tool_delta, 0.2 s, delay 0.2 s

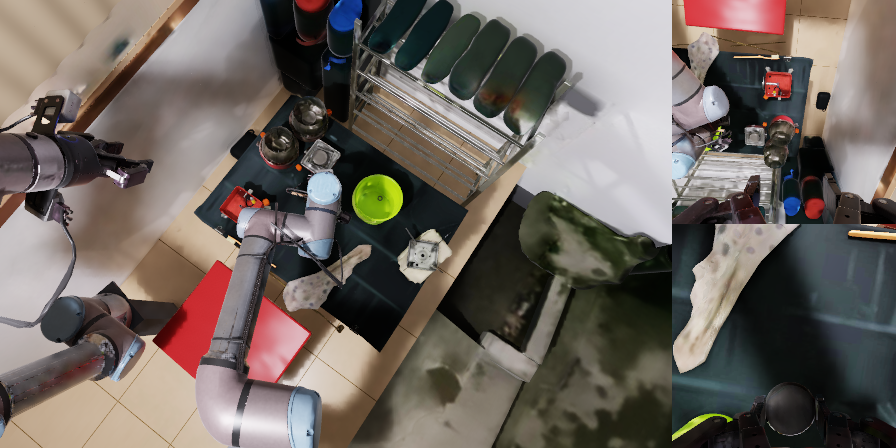R -22 1202 300, 2 100 5, -89 0 45, 46. L -359 688 277, 24 88 40, -85 0 52, 60. Camera 1299, 0 98 22, 100 0 0

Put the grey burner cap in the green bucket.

R411393440502459505460 L500500500500500500501
